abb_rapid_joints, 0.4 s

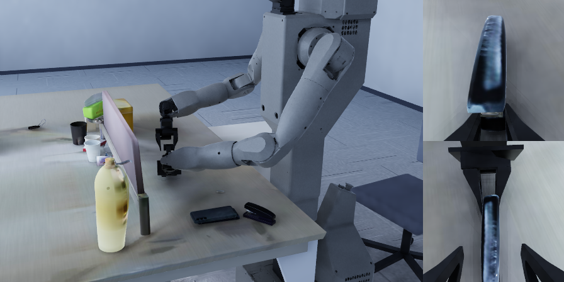R joints 4 -50 9 92 -10 -7 67, 482 -332 90, 19 72 -67, 96 -27 -1, 56. L joints 37 8 -67 -59 11 3 52, 500 -249 14, -19 -81 -55, -97 23 0, 22. Camera 1019 1694 887, -33 -88 -34, -94 35 0
T_ROB_R: MoveAbsJ [4.0,-50.0,9.1,92.3,-10.1,-7.4,66.7], vmax, fine, tool0;
T_ROB_R: g_MoveTo 56.4;
T_ROB_L: MoveAbsJ [36.8,7.7,-66.6,-59.3,11.0,3.2,51.5], vmax, fine, tool0;
T_ROB_L: g_MoveTo 22.1;

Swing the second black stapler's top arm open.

T_ROB_R: MoveAbsJ [2.3,-47.9,11.5,91.3,-8.2,-7.7,65.8], vmax, fine, tool0;
T_ROB_R: g_MoveTo 51.1;
T_ROB_L: MoveAbsJ [36.9,7.8,-66.9,-59.8,10.6,5.0,50.9], vmax, fine, tool0;
T_ROB_L: g_MoveTo 0.0;
